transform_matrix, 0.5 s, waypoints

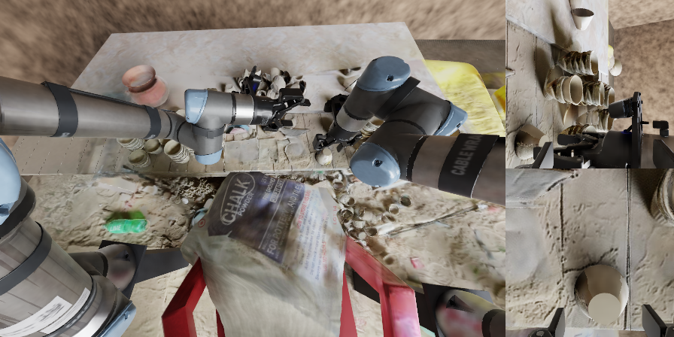R 472 -175 46, 2 -1 -100, 18 -98 1, 72. L 503 -43 195, 32 -87 -37, 4 -38 93, 88. Camera 138 39 584, 40 10 -91, 11 -99 -6
right matrix: 0.984 0.177 0.016 0.472 0.177 -0.984 -0.006 -0.175 0.015 0.009 -1.000 0.046; gripper: 0.072
left matrix: 0.947 0.042 0.318 0.503 0.310 -0.377 -0.873 -0.043 0.083 0.925 -0.370 0.195; gripper: 0.088

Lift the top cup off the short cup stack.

right matrix: 0.990 0.083 0.114 0.486 0.088 -0.995 -0.039 -0.181 0.111 0.049 -0.993 0.051; gripper: 0.073
left matrix: 0.947 0.042 0.319 0.503 0.310 -0.377 -0.873 -0.043 0.083 0.925 -0.370 0.195
